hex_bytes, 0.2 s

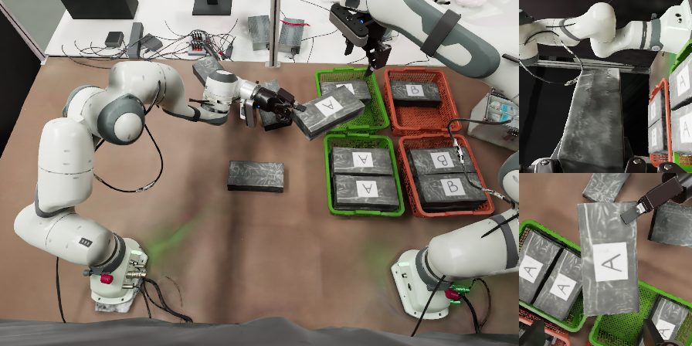R 266 602 631, 0 100 -1, -47 1 88, 88. L 132 802 615, 86 -7 -50, 3 100 -9, 49. Camera 1095, -1 90 44, 100 1 0

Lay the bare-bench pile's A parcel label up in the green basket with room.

7ED81D82B7B282D7EB01476C7B97B896D7A6709E1F
